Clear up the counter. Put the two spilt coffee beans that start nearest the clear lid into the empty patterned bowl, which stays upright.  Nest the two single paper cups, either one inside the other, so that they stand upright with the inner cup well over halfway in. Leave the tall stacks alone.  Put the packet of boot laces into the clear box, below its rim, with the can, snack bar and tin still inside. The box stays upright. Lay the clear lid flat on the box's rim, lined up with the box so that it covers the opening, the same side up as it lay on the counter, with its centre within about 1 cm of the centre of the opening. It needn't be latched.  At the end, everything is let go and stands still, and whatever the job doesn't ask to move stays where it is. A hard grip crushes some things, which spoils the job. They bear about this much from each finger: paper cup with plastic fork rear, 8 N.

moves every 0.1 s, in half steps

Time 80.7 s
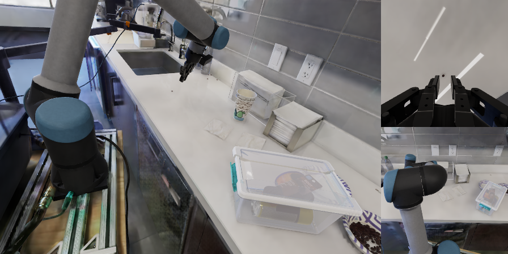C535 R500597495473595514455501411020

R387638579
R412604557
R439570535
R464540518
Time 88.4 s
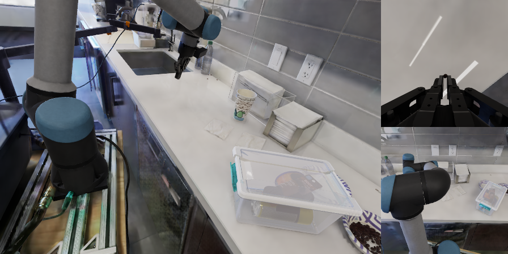C535 R496586481480598509459500409006

R534384399495494489494
R537374392494494487494
R534382399495494489494
R531390409497494488494
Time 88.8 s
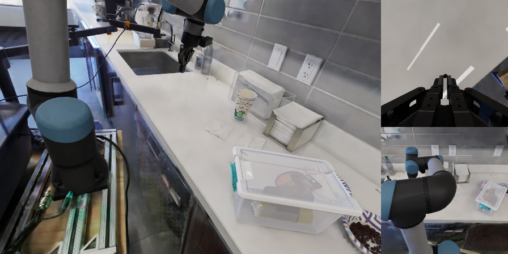C535 R500573469484599506461499408006

R521418434497496490494
R515442456498498494494
R508462475
R505476488
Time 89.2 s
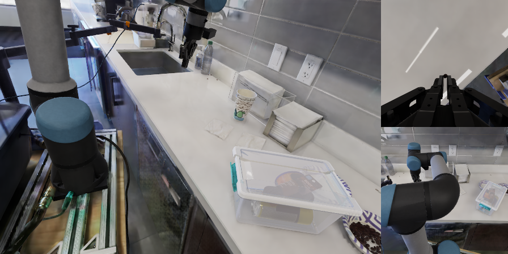C535 R502566463486599504462499407006

R503482495
R501486498
R502488499
R500492500
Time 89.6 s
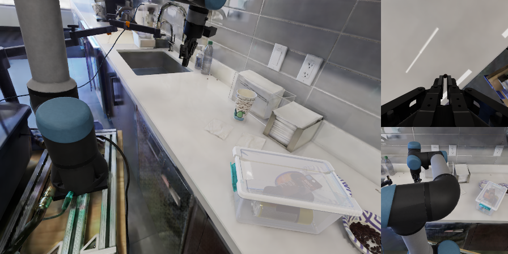C535 R502565462487599504462499407006

R500496500
hold
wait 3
R520504499
R577508487
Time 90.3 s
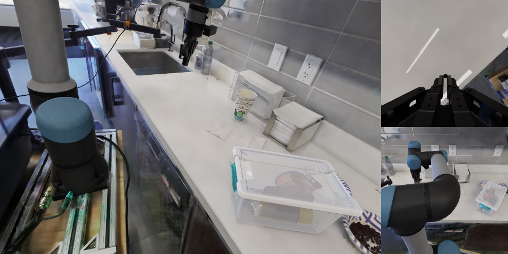C535 R503564462487599505462500407006

R664514463499500498494
R763526423
R735526427
R800540378
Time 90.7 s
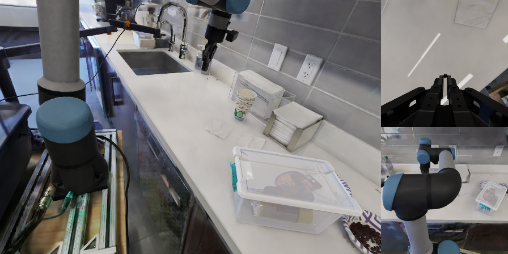C535 R523565457488599505462500407006

R729534397
R792552334
R725544361
R667536392
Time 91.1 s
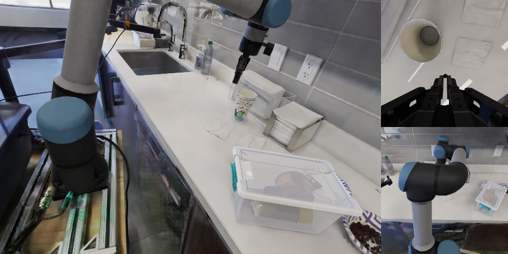C535 R558570440488599505462500407006

R717554324
R668546356
R733572262
R682560303
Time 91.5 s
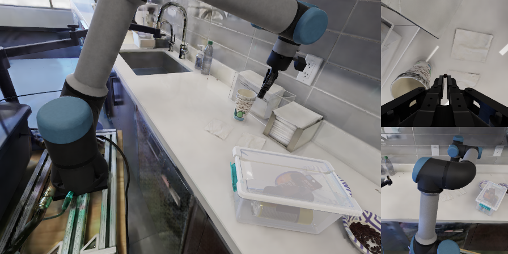C535 R581575421488599505462500407006

R634548347
R661568279
R620556326
R651580243
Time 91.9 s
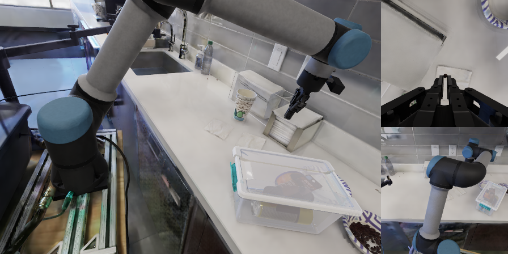C535 R600582398489599505462500407006

R613566293
R619580245
R583564305
R577568292
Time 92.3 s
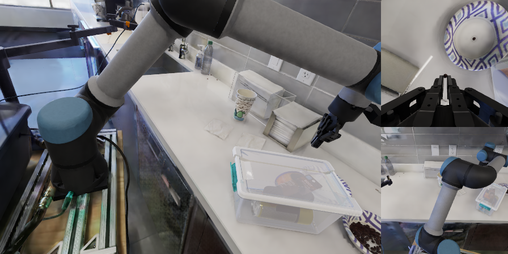C535 R613588374489599505462500407006

R558558326501500504494
R539546371
R525532416
R513522455
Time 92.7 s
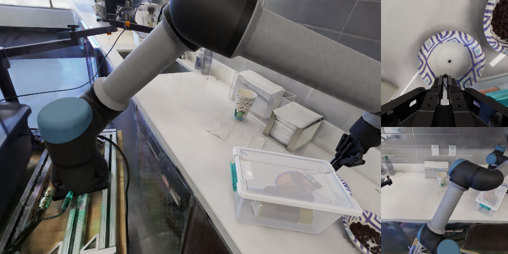C535 R620594354488599505462500407006

R504514478
R501512489
R501510496
R499508498
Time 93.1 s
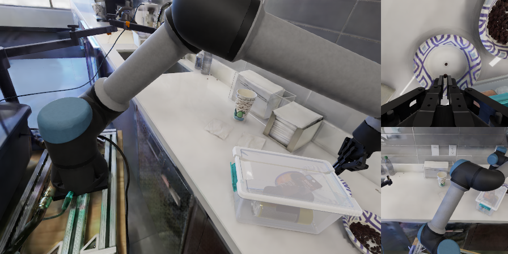C535 R620595352487599505462500407006

R500506500
hold
hold
hold
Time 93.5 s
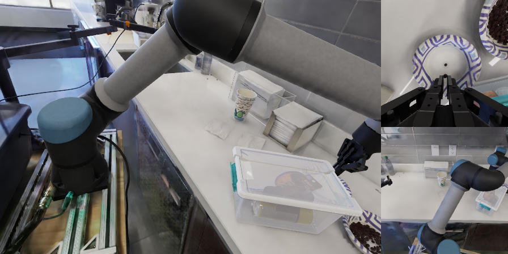C535 R620596352487599505462500407006

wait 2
R502530499
R501588498
R501618498
R499606498
R498576499
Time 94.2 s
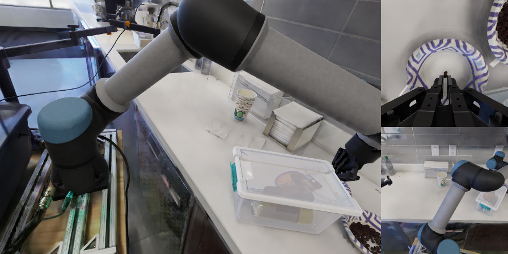C535 R621606351487599505462500407006

R498546499
R498524499
R498514499
R498508499
